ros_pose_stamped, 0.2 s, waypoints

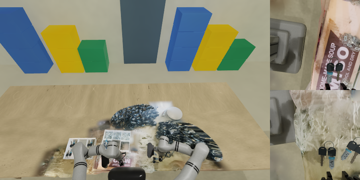R 263 -251 67, 0 -7 -100, 99 -10 1, 25. L 235 50 96, 2 -13 -99, 99 17 0, 25. Camera -42 -28 1208, 68 -3 -73, -3 -100 1
right_pose: {position: {x: 0.2631, y: -0.2512, z: 0.0665}, orientation: {x: 0.742, y: 0.670, z: -0.023, w: 0.028}}
right_gripper: {position: 0.0254}
left_pose: {position: {x: 0.2348, y: 0.0503, z: 0.0958}, orientation: {x: 0.642, y: 0.764, z: -0.043, w: 0.050}}
left_gripper: {position: 0.0246}

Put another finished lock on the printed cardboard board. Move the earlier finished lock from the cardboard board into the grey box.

right_pose: {position: {x: 0.2611, y: -0.2521, z: 0.0656}, orientation: {x: 0.743, y: 0.669, z: -0.024, w: 0.026}}
left_pose: {position: {x: 0.2336, y: 0.0421, z: 0.0928}, orientation: {x: 0.659, y: 0.749, z: -0.044, w: 0.049}}
left_gripper: {position: 0.0251}
